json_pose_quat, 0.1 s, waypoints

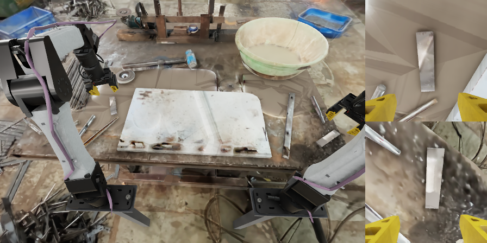R 230 -494 92, 2 -2 -100, -82 -57 0, 57. L 385 352 90, 3 1 -100, 30 -96 0, 57. Camera -124 8 607, 57 4 -82, 3 -100 -3
{"right": {"position": [0.230, -0.494, 0.092], "rotation": [0.005, 0.887, -0.461, 0.011], "gripper": 0.057}, "left": {"position": [0.385, 0.352, 0.090], "rotation": [0.002, -0.989, -0.149, -0.018], "gripper": 0.057}}

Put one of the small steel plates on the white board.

{"right": {"position": [0.227, -0.499, 0.085], "rotation": [-0.002, 0.877, -0.481, -0.002], "gripper": 0.056}, "left": {"position": [0.386, 0.351, 0.084], "rotation": [-0.001, -0.987, -0.162, -0.001], "gripper": 0.056}}
